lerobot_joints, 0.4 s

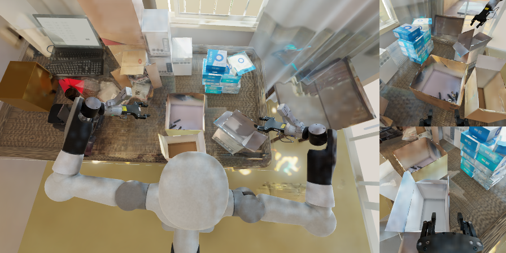R joints -65 82 81 -99 52 37 71, 391 -349 291, 40 66 -64, 82 -57 -7, 48. L joints -98 84 80 -101 -54 37 -71, 404 259 324, 28 -71 -65, -93 -37 0, 49. Camera 80 10 1119, 30 2 -95, 7 -100 0
{"right_j1.pos": -65.4, "right_j2.pos": 81.9, "right_j3.pos": 80.9, "right_j4.pos": -98.9, "right_j5.pos": 52.0, "right_j6.pos": 37.4, "right_j7.pos": 70.6, "right_grip.pos": 69, "left_j1.pos": -98.4, "left_j2.pos": 84.0, "left_j3.pos": 80.3, "left_j4.pos": -100.5, "left_j5.pos": -54.0, "left_j6.pos": 37.1, "left_j7.pos": -70.7, "left_grip.pos": 71}

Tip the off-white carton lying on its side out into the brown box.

{"right_j1.pos": -64.9, "right_j2.pos": 82.3, "right_j3.pos": 81.6, "right_j4.pos": -98.6, "right_j5.pos": 51.7, "right_j6.pos": 38.3, "right_j7.pos": 71.3, "right_grip.pos": 70, "left_j1.pos": -98.4, "left_j2.pos": 84.0, "left_j3.pos": 80.3, "left_j4.pos": -100.5, "left_j5.pos": -54.0, "left_j6.pos": 37.1, "left_j7.pos": -70.7, "left_grip.pos": 70}
